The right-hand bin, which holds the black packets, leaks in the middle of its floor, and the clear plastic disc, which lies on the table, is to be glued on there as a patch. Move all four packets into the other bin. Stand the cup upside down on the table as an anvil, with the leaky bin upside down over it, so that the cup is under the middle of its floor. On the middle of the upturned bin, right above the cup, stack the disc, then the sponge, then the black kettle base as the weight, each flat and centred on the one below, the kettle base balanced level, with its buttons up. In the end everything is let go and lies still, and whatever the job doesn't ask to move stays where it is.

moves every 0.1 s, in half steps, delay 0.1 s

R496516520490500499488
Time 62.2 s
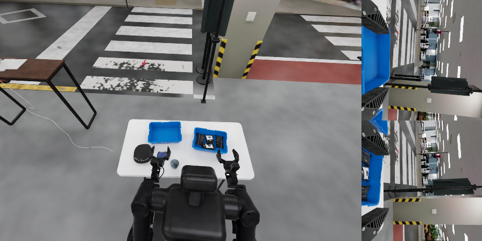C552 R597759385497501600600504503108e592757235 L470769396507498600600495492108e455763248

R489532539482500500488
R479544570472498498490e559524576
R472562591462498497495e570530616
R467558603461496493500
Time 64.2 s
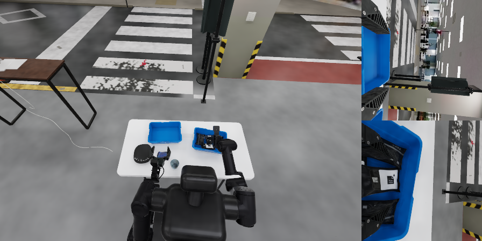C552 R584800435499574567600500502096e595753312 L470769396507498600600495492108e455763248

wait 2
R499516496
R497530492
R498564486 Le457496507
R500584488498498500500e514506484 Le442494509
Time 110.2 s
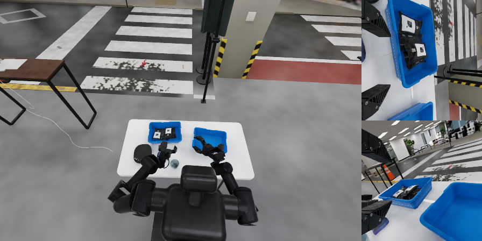C552 R535767402440539570497587450084e605762279 L486793400516561578598501479099e414752287

L518508375496524501500
L518510373494524501500
L520508374494526501500
L518508375496524501500e454430452
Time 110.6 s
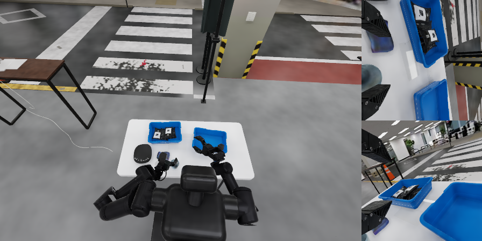C552 R535767402440539570497587450084e605762279 L490794375529563572593501462099e403740276

L515508401496518499500e471446462
L511508427494514499500
L504504466498508502500
L502502488
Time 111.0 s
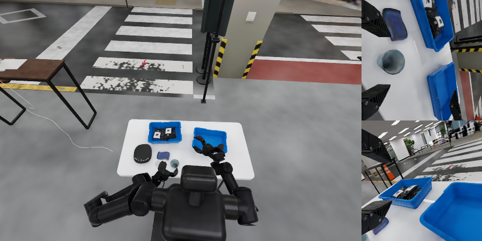C552 R535767402440539570497587450084e605762279 L492796360536564567588500453099e397731271

hold
hold
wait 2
L502508502
L503520506
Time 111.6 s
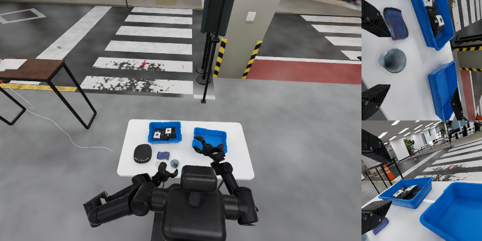C552 R535767402440539570497587450084e605762279 L492796359536564567588500452099e397732271

L506540515
L510552519
L516554530
L521550541
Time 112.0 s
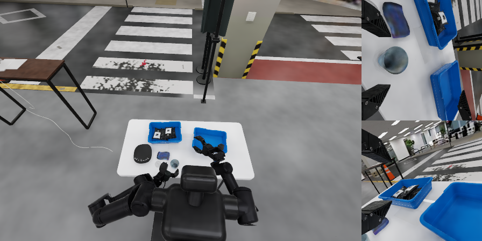C552 R535767402440539570497587450084e605762279 L495805363537564567588500452099e402739271

L521542543
L517536538
L511524526
L506516517
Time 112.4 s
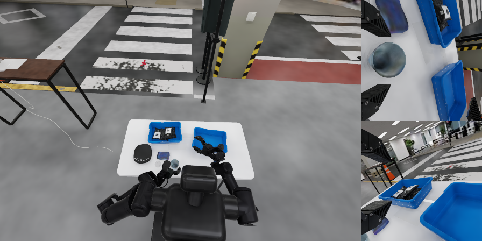C552 R535767402440539570497587450084e605762279 L498812370536564567588500452099e408747273

L503508508500498500460
L500504502498498500460
L500502500498500500460
L500500502500500500460
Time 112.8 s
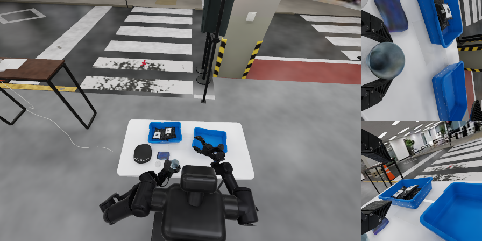C552 R535767402440539570497587450084e605762279 L499813371536565567588500453076e410749274

L500502502500500500460
L498502502500500500460
L500500502500500500460
L500490500
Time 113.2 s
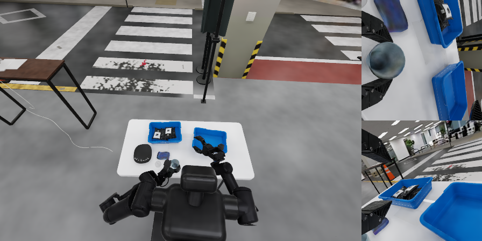C552 R535767402440539570497587450084e605762279 L499813371536565567588500453076e409748274

L500480500
L500442502
L500414502
L508404517498494488490
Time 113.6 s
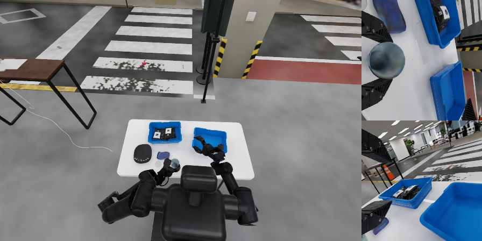C552 R535767402440539570497587450084e605762279 L498803371536565567588499453076e408747275

L513414524491490479490
L515434540486484470490
L518448551480478463490e546544506
L517466555477474459490e558552507
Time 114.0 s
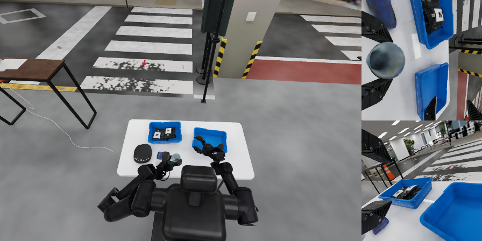C552 R535767402440539570497587450084e605762279 L503790376543565562590474465076e412751278

L519470561476474455490
L517478561474474454490
L516478563474472454490
L521478559474472452490
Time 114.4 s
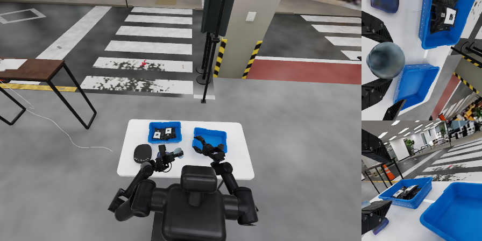C552 R535767402440539570497587450084e605762279 L508785388554561559579440490076e424760280

L521478557472472452490
L521480555472474454490
L521480557474474454490
L523480557472474452490
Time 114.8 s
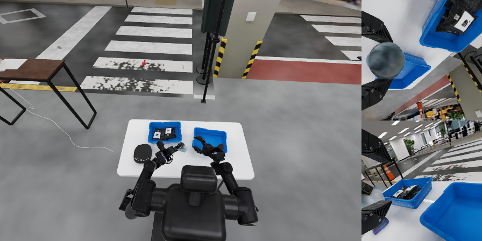C552 R535767402440539570497587450084e605762279 L513780399562552558553417518076e438766284

L523480555472474452490
L523478555472474452490
L523478553472474452490e541506523
L519484543478480465490e513500524
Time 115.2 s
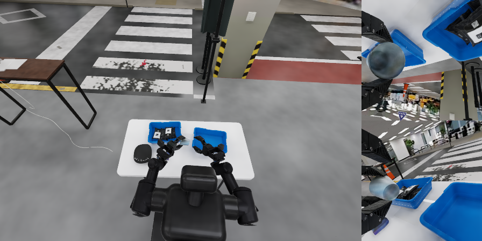C552 R535767402440539570497587450084e605762279 L517775411568541561514411544076e450769288

L517490528485486476490
L510494513492494487490
L506498503e495498505
Le488498502
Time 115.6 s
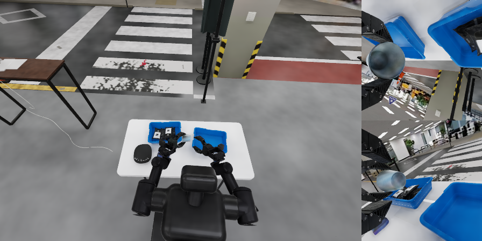C552 R535767402440539570497587450084e605762279 L519774414568538562502414550076e453769290

hold
hold
hold
hold
hold
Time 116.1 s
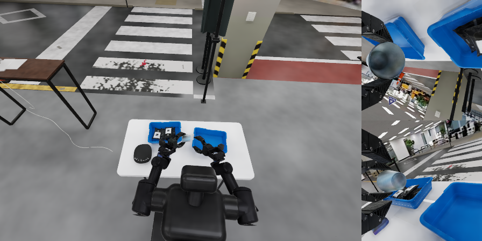C552 R535767402440539570497587450084e605762279 L519774414568538562503414550076e452769291

hold
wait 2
R495504507
R488508515
R475516525 Le467494508
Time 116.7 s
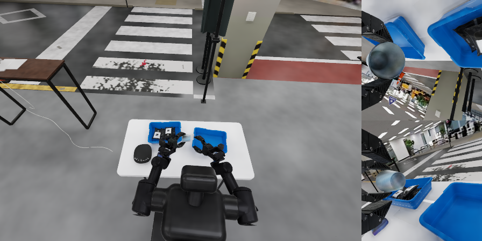C552 R535768403440539570497587450084e604762281 L520774414568538562503414550076e451769291

R465522534 Le459490509
R463522538
R463522538
R470516528e497492536
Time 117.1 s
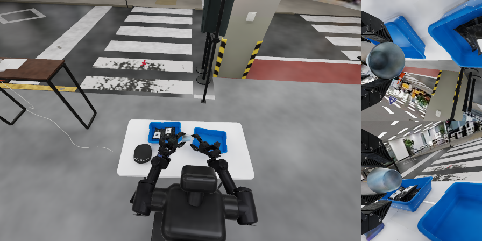C552 R528772411440539570497587450084e600762287 L520774414569538562503413550076e447768292

R477512519e506490529 L496502499e465490510
R491508509498498500460 L500500500e467490508
R496504501498498500460
R500502500500500500460
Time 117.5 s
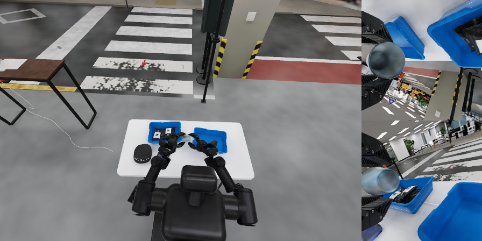C552 R526773413439538570497586449060e600761291 L520774414568538562503414550076e444767293

R500504500500500500460
R500504498500500498460
R500504498500500498460
L500500500500500500522
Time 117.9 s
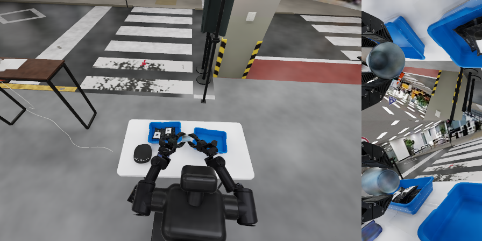C552 R526773413440538570497586450060e600761291 L520774414568538562503414550076e444767293

R500504500 L500500500500500500522
L500500500500500500519
L498502500500500500510
hold
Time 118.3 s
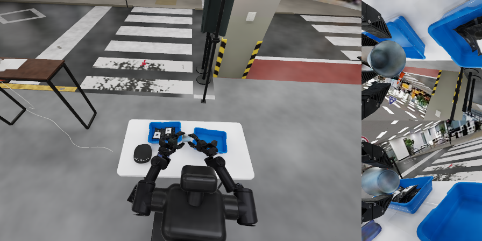C552 R526774413440539570497586450060e600761291 L520774414568538562502414550097e443767293

hold
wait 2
L482494486
L467484472
L445482455503504508480
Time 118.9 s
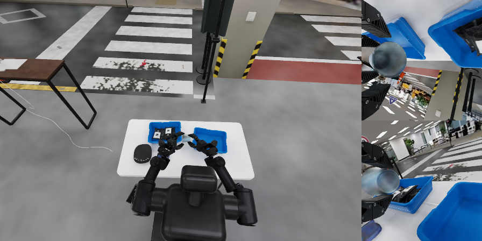C552 R526774413440539570497586450060e601761291 L516772411569538562503414550098e439766290

L431484441506510515480
R507502491503496490490e526490503 L426508446510518530484
R516506482506492481490e540486501 L431528455515526542493
R532510470512486465490 L435540459516530546500
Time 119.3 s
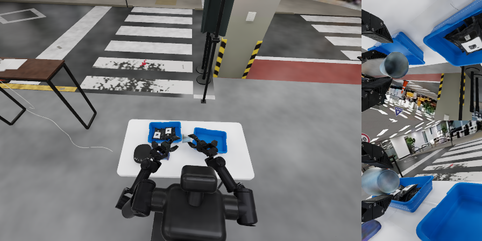C552 R527775412441541569505587452060e605759291 L503773400568548556527413542078e425760285

R538514458516480454490 L434544463516530548500
R542516455519478448490 L434548463514530548500
R542514455519478448490 L434546463516532548500
R542514455519478448490 L434548461516532550500
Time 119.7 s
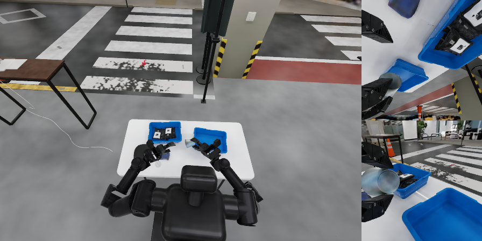C552 R536778403448553567543584467060e617754290 L490783392560564547563425520078e409747285

R542514455518480450490 L434546461514532548500
R540516453516480450490 L438542462516532546500
R541518451517478448490 L436542464516532548500
R540516453517478448490 L441542458514532548500
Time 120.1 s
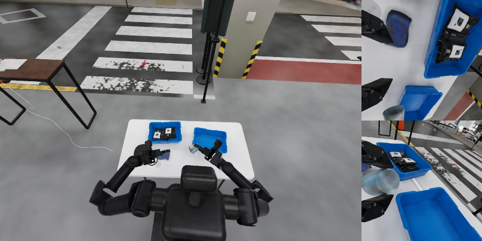C552 R544781393460562567575564486060e628747287 L476792384545578543588452495078e399735286

R542514455518478450490e536470482 L441542460516534548500
R540514455518478450490e533472480 L443542457514534546500
R542518451516480450490 L443542457514532546500
R539516450516480450490 L458534464512526536500
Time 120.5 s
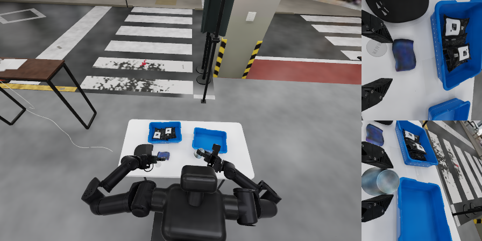C552 R554784385473565571595532506060e636740284 L463801377525585545594489469078e394726285

R539518450516478450490 L474524470507518525500
R529514459511482461490 L486512486502508512500
R522510471507490473490 L499504494
R510504487504496486490 L500500500
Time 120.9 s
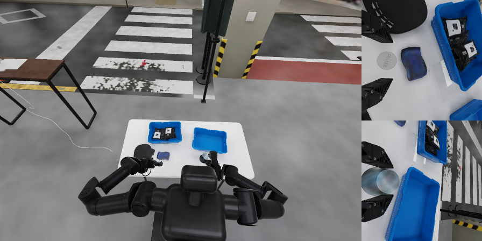C552 R560786377484564575598501520060e640735282 L460804373520587546592499461078e392722284

R501504492
hold
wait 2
R500514502 L501512504
R499530504 L503526508
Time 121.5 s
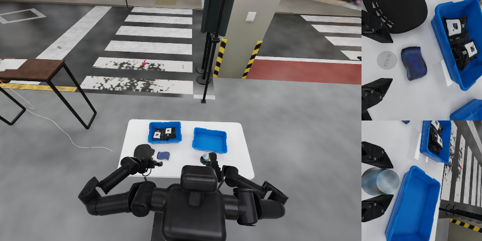C552 R561787377485564575598500520060e640735282 L460805374520587546592500461078e393723285

R499558504 L507548511
R499576508 L508562515
R499580506 L507562507
R501574506 L504554502
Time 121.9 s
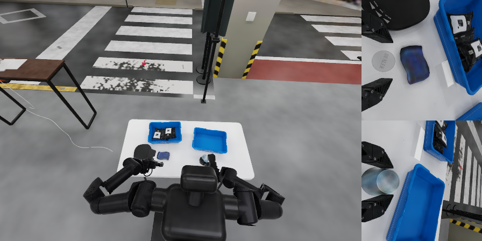C552 R560800379484564575598500521060e637739281 L460816376520587546592500461078e395729286

R501558506 L502540500
R502544502 L502530500
R500526502 L502518500
R500520500 L502510498
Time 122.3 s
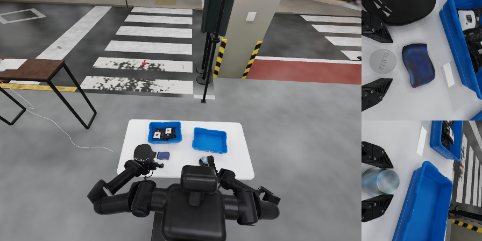C552 R561809380485564575598500520060e634742280 L460823376520587546592500461078e397733286

R498510500500500502527 L502504500502502500460
R498504498500500502527 L502502500502502500460
R500502500500500500523 L502502498500500500460
R500502500500500500511 L501504496498500500460
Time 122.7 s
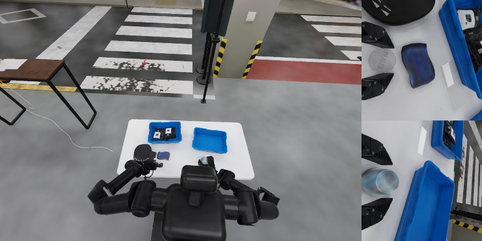C552 R561810380484564575598500520083e634743280 L461822377520586547592500461056e398733286

L501504496498500500460
L501504496498500500460
L501504496
L501504496
R502488484 L502492496
R506476470 L502482496
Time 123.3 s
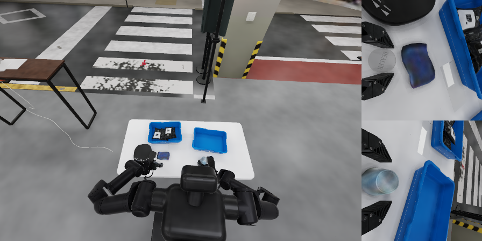C552 R561809379484564575598500520085e635741279 L461822376520587546592499461056e397732286

R517462464503504508460 L505444505502508500490
R525452463506508515460e534462454 L508408513504514501490
R540466487510518532460e523472444 L514380520504518501490
R546478516516526548465 L518374518504520501490e480440528
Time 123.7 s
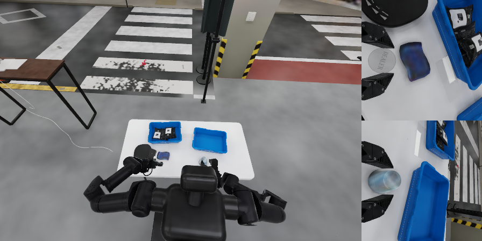C552 R564800374480557580598514515048e639738272 L463808375524588542589498454056e394724289

R561494530517532555478 L513394522506518501490e487458521
R562496534517534559487 L512420518504512501490
R558500536517536561495 L507456511504506501490
R552502537519536561500 L502480512
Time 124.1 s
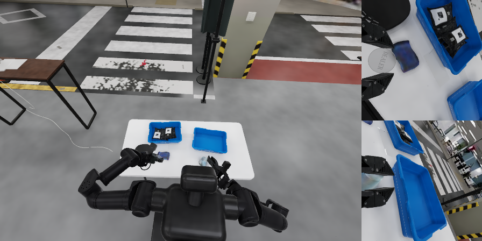C552 R575797382479536591584554498027e634742263 L465793378527587541584500446056e391717293

R536512531519536561500 L501494504
R527518526519536561500 L501494504
R517524522519536561500e388572474 L501494504
R513528522520536561500e379564481 L501494504
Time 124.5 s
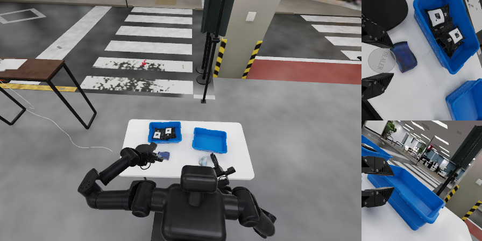C552 R580799388491514599549587492026e617754258 L465792378527587542584500446056e391716293

R512532520520536563500 L501496504
R510532519519536561500 L500496502
R508522517514528548500
R506516515512520536500
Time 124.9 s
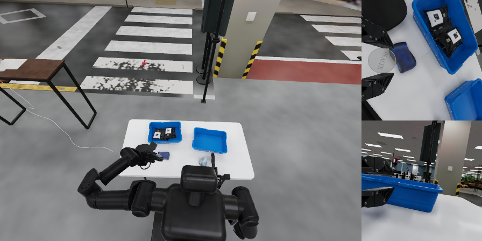C552 R581806391512502599507600498026e597763257 L465792378527587542584500445056e391716293

R509506509506512517500
R503500506
R506498503
R506498503
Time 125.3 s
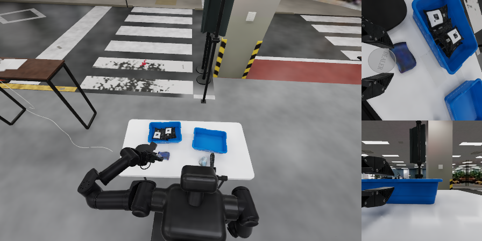C552 R581807392516500599499600500026e591765258 L465792378527587542584500445056e391716293

R506498503
R504498502
hold
hold
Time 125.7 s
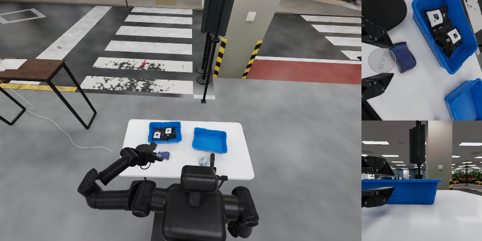C552 R582806392517500599500600500026e591765258 L465792378527587542584500445056e391716293

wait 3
R501500508
R504500515
R505498527
R506500535e515502538
R506498535e517502540
